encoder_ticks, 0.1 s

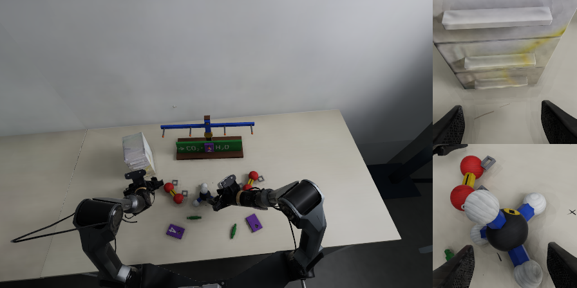R joints 31 108 -32 -43 -38 46, 276 -24 60, 37 72 -59, 64 -66 -40, 65. L joints -15 111 -33 -39 -30 16, 383 279 44, 72 16 -67, 21 -98 -1, 68. Camera -87 -25 983, 56 -3 -83, -9 -100 -3
2404,3278,1685,1560,1612,2571,65,1882,3307,1676,1605,1709,2228,68

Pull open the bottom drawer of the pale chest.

2404,3278,1685,1560,1612,2571,63,1881,3307,1676,1609,1695,2222,68
